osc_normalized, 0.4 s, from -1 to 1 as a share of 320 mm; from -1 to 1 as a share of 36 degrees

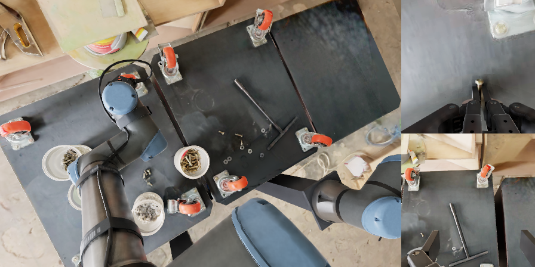R 370 -339 561, 50 2 -86, -1 -100 -3, 88. L 591 226 14, 0 0 -100, -20 -98 0, 5. Camera 456 212 829, -3 -23 -97, -43 -87 22

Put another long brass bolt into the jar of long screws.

[0.000, 0.000, 0.000, 0.000, 0.000, 0.000, -1.00, -0.002, 0.000, 0.069, 0.000, 0.000, 0.000, 1.00]
